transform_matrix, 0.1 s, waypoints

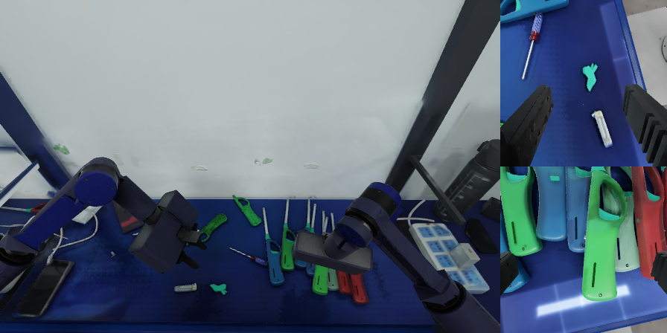R 584 -175 102, 30 -6 -95, -28 -96 -2, 82. L 573 129 158, -11 -49 -87, -98 22 0, 41. Base. Camera 295 0 693, 74 1 -67, 0 -100 -1
right matrix: 0.913 -0.275 0.302 0.584 -0.269 -0.961 -0.063 -0.175 0.307 -0.023 -0.951 0.102; gripper: 0.082
left matrix: -0.191 -0.976 -0.109 0.573 -0.846 0.220 -0.486 0.129 0.499 -0.001 -0.867 0.158; gripper: 0.041
base: 0.000 0.000 0.000

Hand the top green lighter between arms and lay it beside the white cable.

right matrix: 0.901 -0.359 0.244 0.577 -0.347 -0.933 -0.093 -0.191 0.261 -0.001 -0.965 0.067
left matrix: -0.190 -0.976 -0.109 0.574 -0.847 0.219 -0.485 0.130 0.497 0.000 -0.868 0.158; gripper: 0.042
